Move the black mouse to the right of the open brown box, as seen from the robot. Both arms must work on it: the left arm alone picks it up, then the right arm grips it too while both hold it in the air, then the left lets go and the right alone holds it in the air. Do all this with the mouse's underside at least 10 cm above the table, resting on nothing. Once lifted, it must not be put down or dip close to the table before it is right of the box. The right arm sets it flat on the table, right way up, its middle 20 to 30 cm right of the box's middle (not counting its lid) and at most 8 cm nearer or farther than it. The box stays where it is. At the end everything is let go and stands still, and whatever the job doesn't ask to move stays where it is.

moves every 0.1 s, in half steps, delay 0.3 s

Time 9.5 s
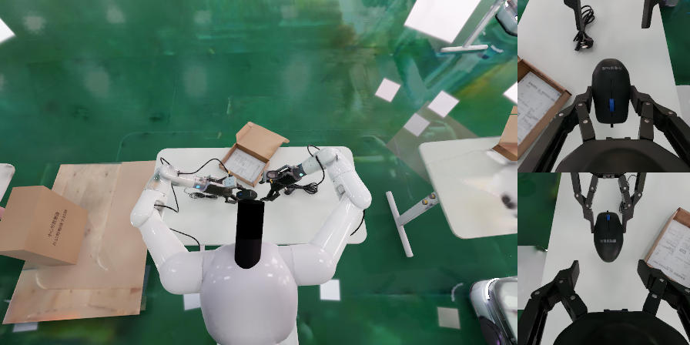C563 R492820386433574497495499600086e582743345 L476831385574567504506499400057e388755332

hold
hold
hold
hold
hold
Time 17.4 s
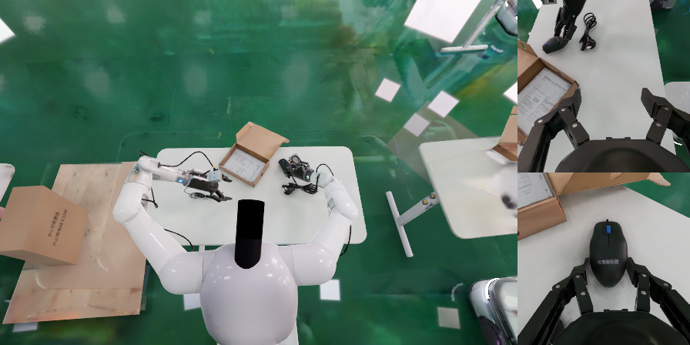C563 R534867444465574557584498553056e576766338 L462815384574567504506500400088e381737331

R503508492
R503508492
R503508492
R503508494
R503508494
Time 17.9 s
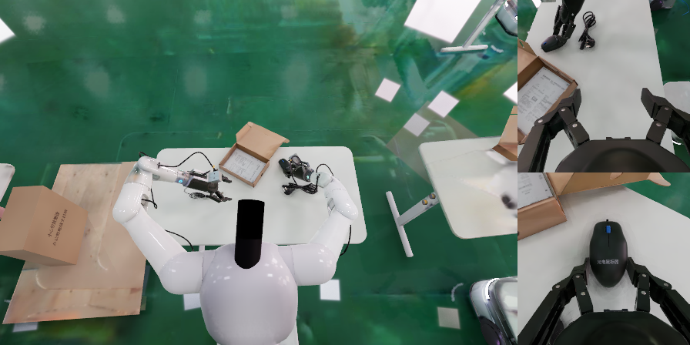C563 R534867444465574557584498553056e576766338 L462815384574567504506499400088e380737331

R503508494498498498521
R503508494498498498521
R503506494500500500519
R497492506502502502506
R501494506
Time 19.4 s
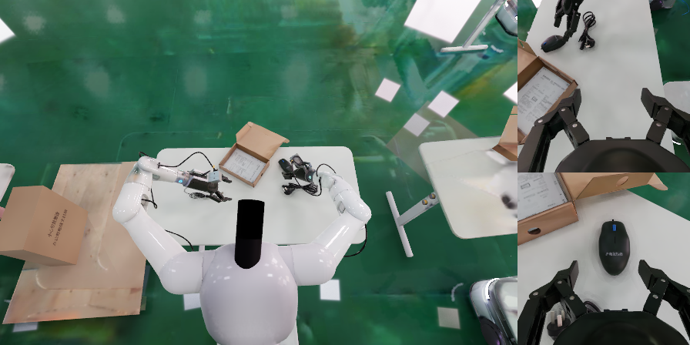C563 R536855437465575556584499554088e588757333 L462815384574567504506499400088e380737331

R517470489
R510490497
R502502496
hold
hold
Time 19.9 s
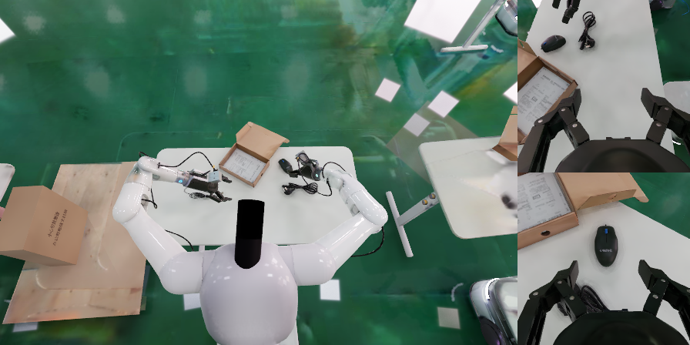C563 R541844434466575557584498554088e596748329 L462815384574567504506499400088e380737331

hold
hold
hold
hold
hold
hold
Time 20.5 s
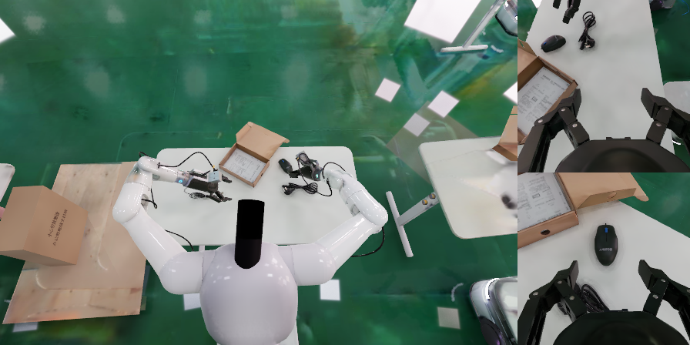C563 R540844433466575557584498554088e596748328 L462815384574567504506499400088e380737331

hold
hold
hold
hold
hold
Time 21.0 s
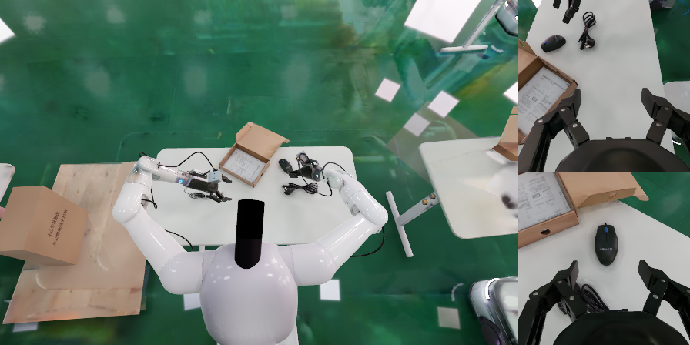C563 R540844433466575557584498554088e596748328 L462815384574567504506499400088e380737331

done
